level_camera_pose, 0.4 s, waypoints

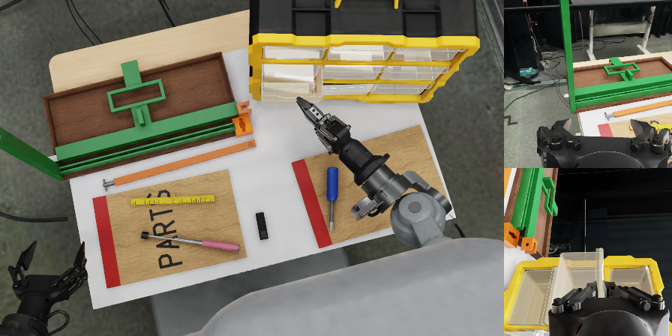R 92 1002 344, -67 7 74, -5 -100 4, 12. L -353 1027 80, 4 58 81, 100 -3 -2, 89. Camera 1197, 0 98 21, 100 0 0
R523751336433507574495400504012 L412757270504558581600497498089

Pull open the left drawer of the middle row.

R523751329433507574495400505000
